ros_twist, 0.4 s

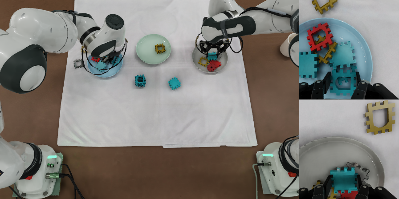R 525 -290 24, -18 -12 -98, -12 -98 14, 50. L 515 226 23, 14 18 -97, 75 -66 -2, 50. Camera -86 26 1031, 34 1 -94, -1 -100 -2

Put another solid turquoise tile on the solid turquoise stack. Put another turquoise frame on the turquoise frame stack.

right_twist: {linear: {x: -0.001, y: -0.002, z: 0.042}, angular: {x: 0.01, y: -0.01, z: 0.00}}
right_gripper: {position: 0.030}
left_twist: {linear: {x: 0.000, y: 0.000, z: 0.042}, angular: {x: 0.00, y: 0.01, z: 0.01}}
left_gripper: {position: 0.030}
